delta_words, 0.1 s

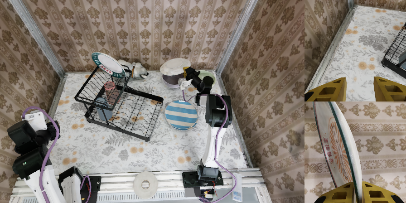R 207 730 731, -58 -14 80, 5 -99 -13, 5. L -433 654 316, -28 55 79, 94 0 34, 30. Camera 924, 1 83 56, 100 -1 0

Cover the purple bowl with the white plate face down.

R left 1 down 19 near 3 tipaway 2 cw 1 close 5 L right 0 tipaway 0 close 1
